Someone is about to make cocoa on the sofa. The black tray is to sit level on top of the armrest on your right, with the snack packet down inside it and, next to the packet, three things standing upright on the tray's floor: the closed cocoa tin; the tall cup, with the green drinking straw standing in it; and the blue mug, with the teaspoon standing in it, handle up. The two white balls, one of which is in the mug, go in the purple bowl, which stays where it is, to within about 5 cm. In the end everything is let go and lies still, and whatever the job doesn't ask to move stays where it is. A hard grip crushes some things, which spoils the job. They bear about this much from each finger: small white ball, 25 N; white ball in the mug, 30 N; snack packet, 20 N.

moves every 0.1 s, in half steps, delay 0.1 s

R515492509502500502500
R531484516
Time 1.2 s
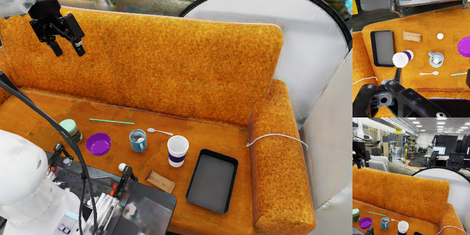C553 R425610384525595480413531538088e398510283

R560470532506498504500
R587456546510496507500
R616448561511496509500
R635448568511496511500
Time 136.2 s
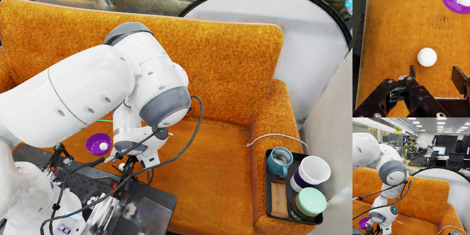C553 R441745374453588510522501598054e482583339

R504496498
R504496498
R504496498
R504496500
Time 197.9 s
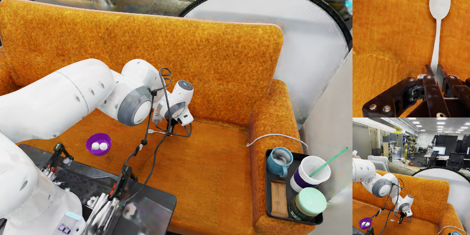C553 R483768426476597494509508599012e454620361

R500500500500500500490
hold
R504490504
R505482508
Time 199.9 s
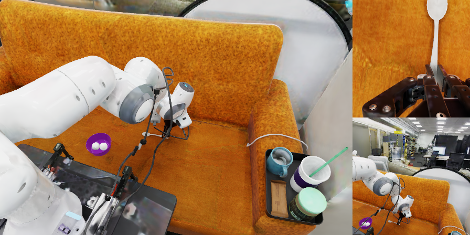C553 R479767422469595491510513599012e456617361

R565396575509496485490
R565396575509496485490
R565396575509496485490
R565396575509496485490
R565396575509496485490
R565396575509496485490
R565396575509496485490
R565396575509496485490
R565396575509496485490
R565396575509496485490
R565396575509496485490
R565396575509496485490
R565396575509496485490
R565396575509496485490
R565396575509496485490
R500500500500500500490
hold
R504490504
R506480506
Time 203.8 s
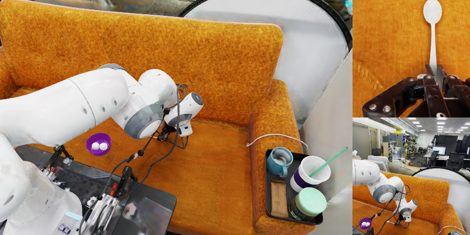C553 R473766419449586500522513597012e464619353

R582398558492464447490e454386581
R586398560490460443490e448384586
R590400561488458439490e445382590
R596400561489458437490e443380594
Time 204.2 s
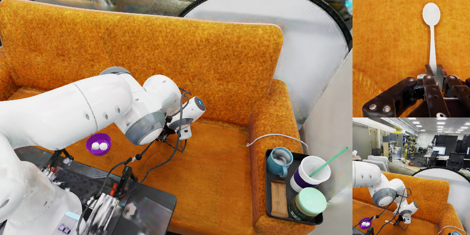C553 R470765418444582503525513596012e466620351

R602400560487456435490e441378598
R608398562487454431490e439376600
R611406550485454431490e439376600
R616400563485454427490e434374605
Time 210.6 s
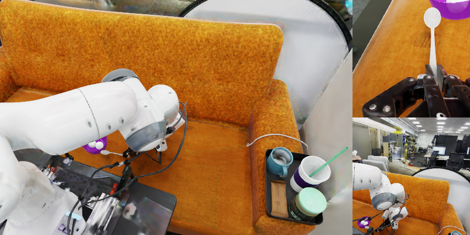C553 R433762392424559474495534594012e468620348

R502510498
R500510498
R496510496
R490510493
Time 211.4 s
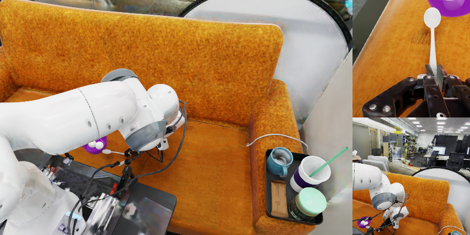C553 R435762394424560475495534594012e468621348

R487510487
R487510487
R487510487
R487510487
R487510487
R487510487
R487510487
R487510487
R517492513500504500490e500502498
R583452568508510499490e508492495
R652404615514516497490e517482491
R667384625516516499490e521478489
R629398596514514501490e521478489
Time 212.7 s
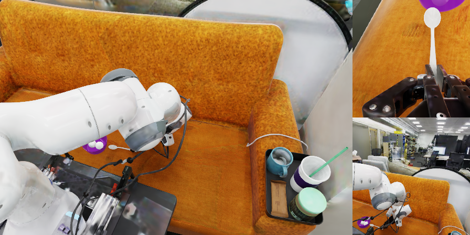C553 R445758401425563478499531595012e468621348

R580428556510510503490
R536456529506504502490
R517468519
R514468521
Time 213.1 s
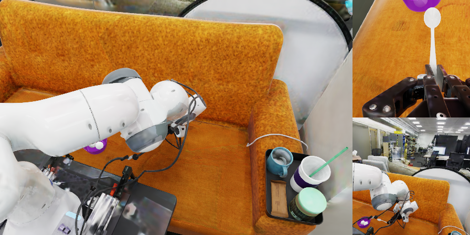C553 R455752408424563484503528596012e469620347

R518466523
R524466524
R528466522
R531472518
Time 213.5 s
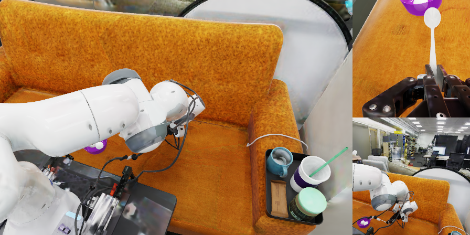C553 R454751409423562484502528596012e469620347

R529476516
R529478518504500496490
R527478518504500494490
R527478520504500494490
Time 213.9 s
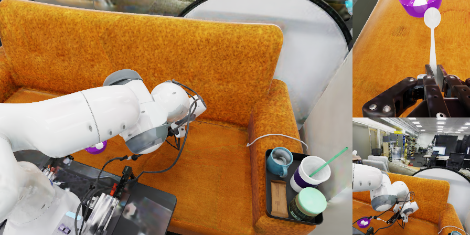C553 R454750408422561485503528596012e469621346

R527478518504500494490
R531476520504500494490
R534474525505500492490
R538470527505500492490
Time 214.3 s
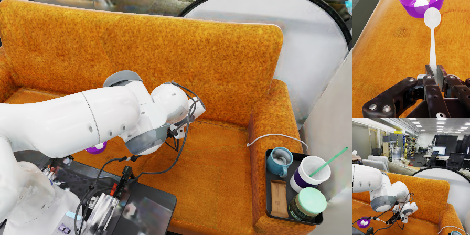C553 R453751408421560485503528596012e469621346

R538472525505498492490
R533476518503498492490
R519486509
R506496500
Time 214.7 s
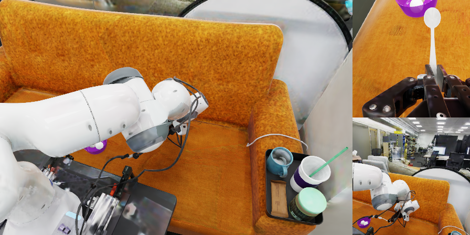C553 R458747411423563486504526597012e470619347

R496504494
R491506491
R492506493
R496506496
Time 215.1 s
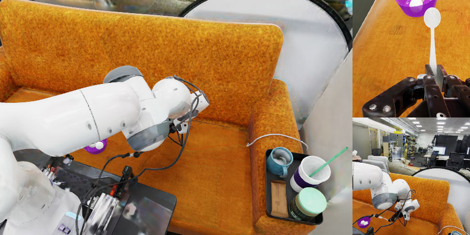C553 R458747411424563486503526597012e470618347

R502504498
R504504500
hold
hold
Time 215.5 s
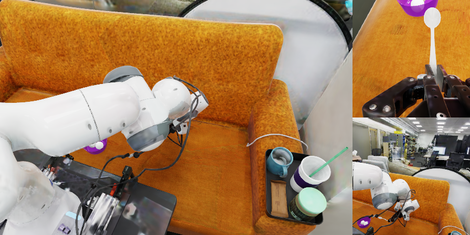C553 R457748410424563485503526596012e470618347

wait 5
R510492507
R515488511502500498490
R521480516502500496490
R525476518502500496490
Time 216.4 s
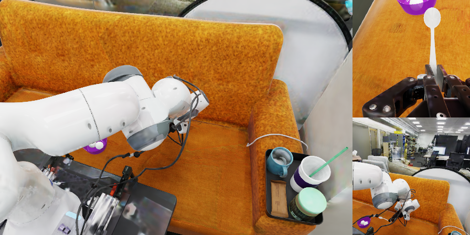C553 R459747411425564485503526597012e470617347

R527472520504500496490
R527472520504500496490e497472518
R527472520504500496490e495470520
R527472520504500494490
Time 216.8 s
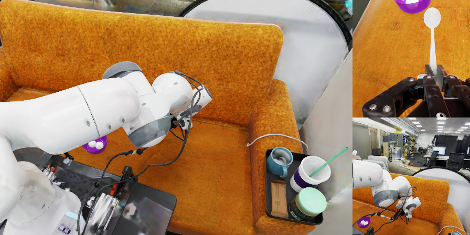C553 R464743415427567487505524597012e471614349

R528468522506498494490
R530466522506498494490
R533464520508498497490
R533462520508500497490
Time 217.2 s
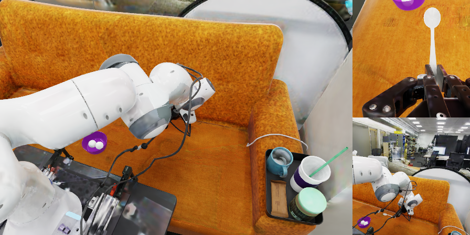C553 R468739418430570487505523597012e470610351

R533462520508500497490
R532460522508500497490e501470508
R521472514506500498490e499478508
R510484505
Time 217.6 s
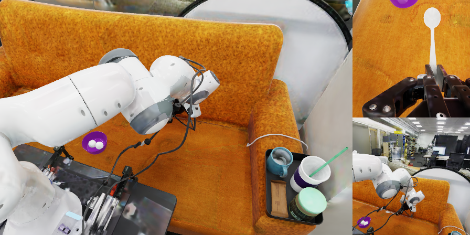C553 R474733422432573489507520598012e471607351

R498494498
R492500495504498504490
R492502493504498506490
R492502493504498506490
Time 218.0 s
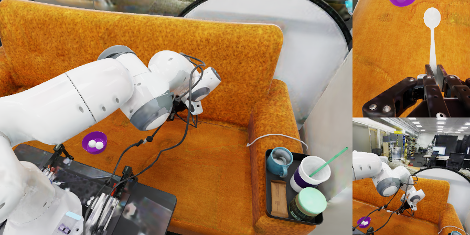C553 R476732423433574490506520598012e470605352

R492502493
R492500493
R494500496
R496500498
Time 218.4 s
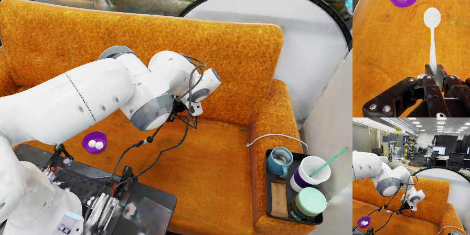C553 R475732422432573490505519598012e470605352

hold
hold
hold
hold
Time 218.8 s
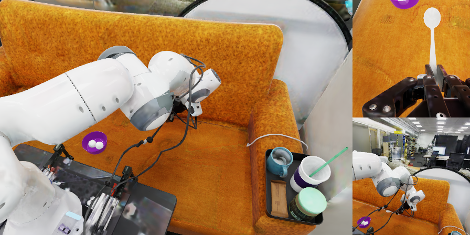C553 R475732422432572490505519598012e471605352

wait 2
R502500504
R500500504
R500500504
R504490500
R508480497
R517460487
R524442478
R547422461501498490490
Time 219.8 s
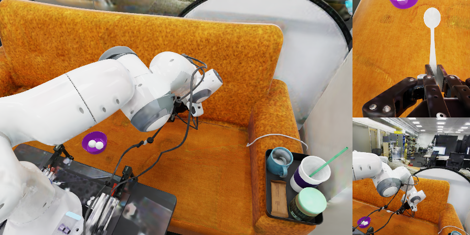C553 R476731422432572491506518598012e472604351

R566410447501498484490
R595406429502496472490
R617410412501492462490
R630414399499490454490
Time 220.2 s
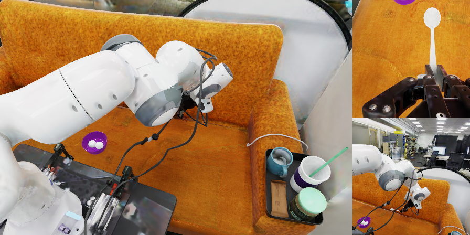C553 R488721419436577494508514599012e476593348

R630416395500490452490
R628416395500490452490
R628416395500490452490
R628416395500490452490
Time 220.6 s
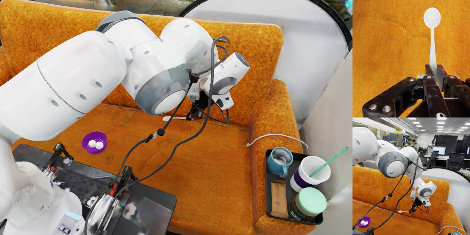C553 R514709407457590495508509599012e479574341

R628418397500490452490
R626418401500490452490
R625418403500490452490
R625416405500490452490
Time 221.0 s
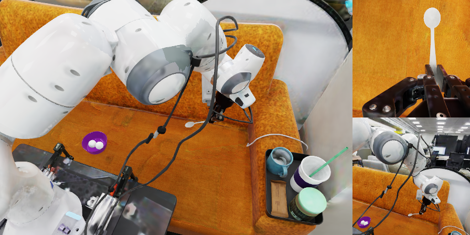C553 R533699397476597496508506600012e479563336

R625416407500492452490
R625416407500492452490
R625416409499490454490
R625416411501490454490
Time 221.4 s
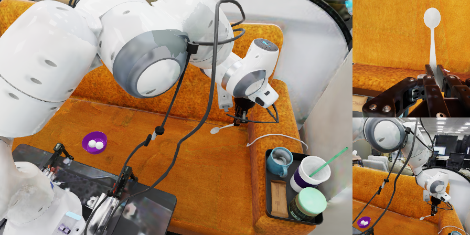C553 R558687385502600496506503600012e477555332

R625416413501490454490
R625416415501490454490
R624418417501490454490
R622420421499490456490
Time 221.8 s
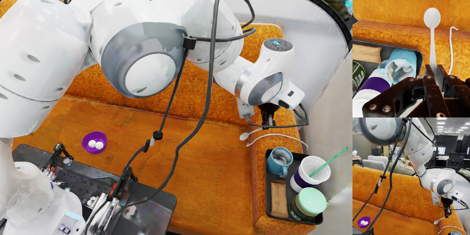C553 R578678375522598498504501600012e477552328

R620420425499490456490
R611432434499492460490
R602442443501492464490
R577478462500492472490
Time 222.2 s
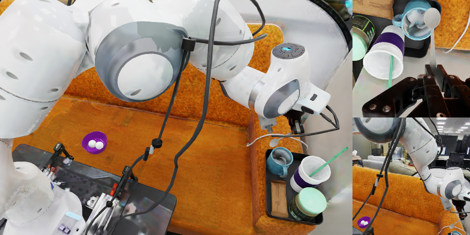C553 R596668364541591499502500600012e478551326

R558512474499492480490
R535538489499494486490
R522550498501494490490
R516534501501496492490
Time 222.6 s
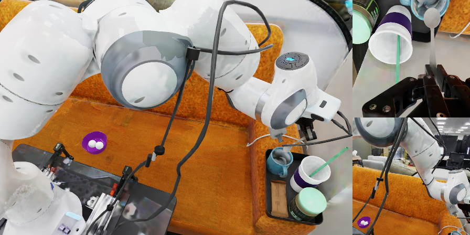C553 R603669360548588500501500600012e480554325

R514516501501496492490
R514498499499496492490
R514490499499498492490
R510488499499498492490
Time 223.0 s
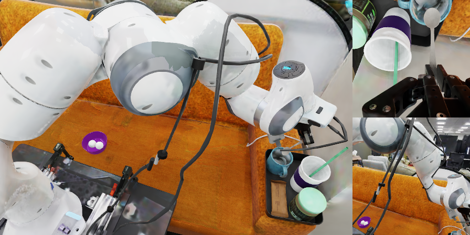C553 R604673360548587500500500600012e482558325

R508490499498498494490
R504494498
hold
hold
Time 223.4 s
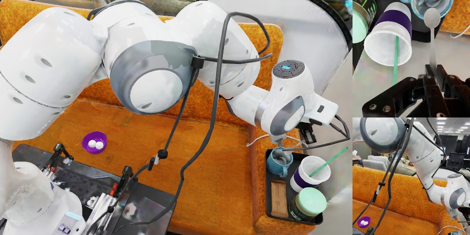C553 R605672360551586500498501600012e482558326

hold
hold
hold
hold
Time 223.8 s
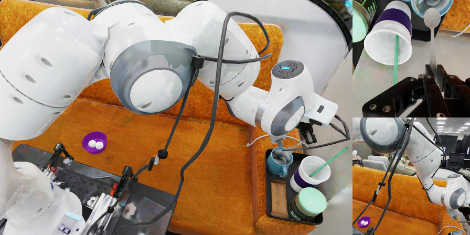C553 R605672360551586500499501600012e482558326

hold
R494510500
R490518499
R486528501
R484534501
R486542501
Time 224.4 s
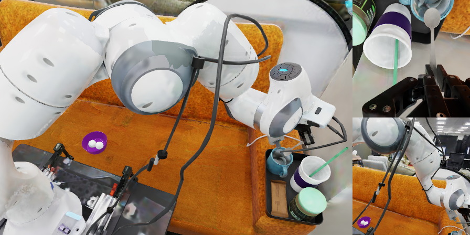C553 R604674360551586500499501600012e482559327

R488546501
R492556499
R496564500
R500568500
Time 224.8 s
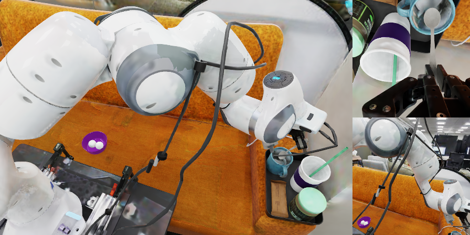C553 R602683360550586500499501600012e483564328

R506570502
R512560505
R516550507
R518538507
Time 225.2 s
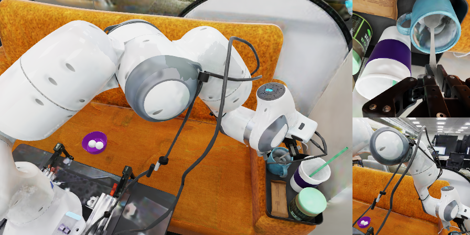C553 R600692359550587500499501600012e484569329

R518528505
R518516505
R516508503
R516502503
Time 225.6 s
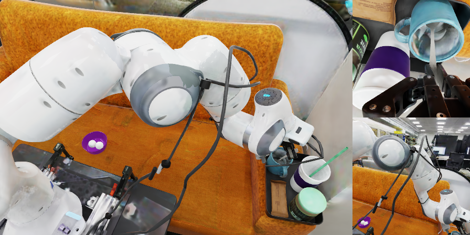C553 R601696360550586500498501600012e485573330

R514500503
R512498503
R512500503
R510500501
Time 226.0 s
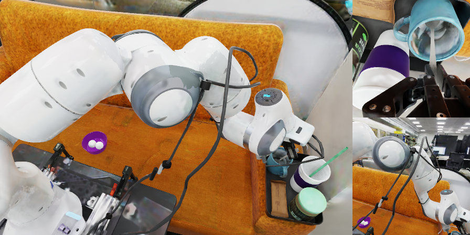C553 R601696360551586500498501600012e485574330

R506502500
hold
hold
hold
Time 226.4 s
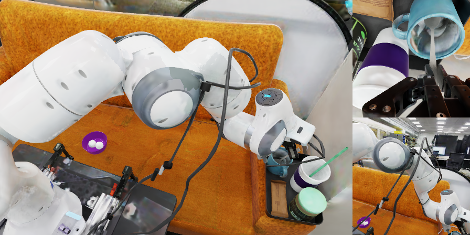C553 R602696360551586500498501600012e485575330

hold
hold
hold
R498500498500498500514
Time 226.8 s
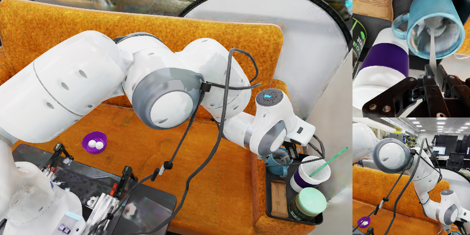C553 R603696360551586500499500600012e485575330

R498498500500498500514
R498498500500498500514
R498498500500498500505
hold
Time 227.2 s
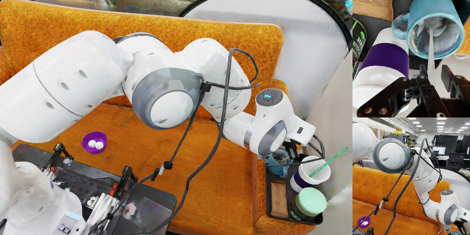C553 R603696360551586500499500600026e485575330

hold
R492490499
R488480499
R476462498
R464444497
R448424496500498504500
R436408495
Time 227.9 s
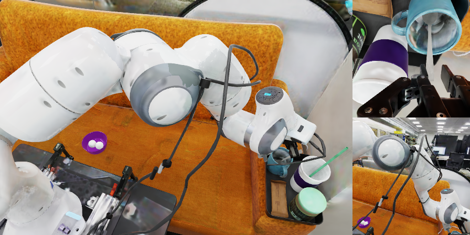C553 R602693361552585501499499600026e484572330

R428392493497500510540
R422384492497500514540
R421388490497498518540
R423396490497498520540
